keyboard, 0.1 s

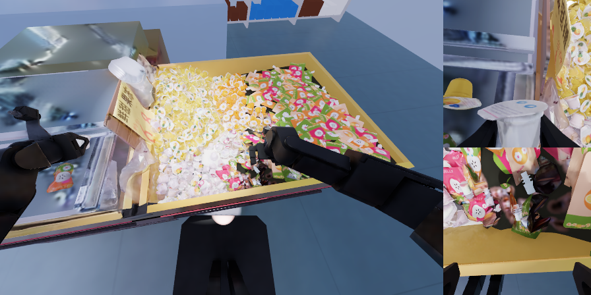R 173 517 229, -6 100 -8, 100 6 2, 98. L -432 365 228, -16 68 71, 97 -3 25, 36. Base. Camera 747, 1 87 50, 100 -1 0

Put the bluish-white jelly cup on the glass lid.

R> z2 L> a25 f1 s1 k1 l1 x4
